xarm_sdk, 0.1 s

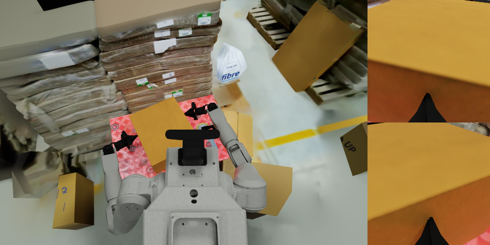R 645 29 206, -6 96 -26, 100 6 0, 0. L 471 366 206, 62 -74 -27, -76 -65 1, 0. Camera -151 18 1452, 50 1 -86, -1 -100 -2
right.set_servo_cartesian([644.6, 28.6, 206.2, -179.5, -74.9, 93.0])
right.set_gripper_position(0)
left.set_servo_cartesian([470.6, 366.0, 206.4, 178.3, -74.4, -48.0])
left.set_gripper_position(0)

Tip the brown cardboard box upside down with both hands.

right.set_servo_cartesian([650.5, 46.0, 190.8, -178.9, -75.9, 93.9])
left.set_servo_cartesian([482.4, 367.2, 190.0, 178.6, -76.1, -49.2])
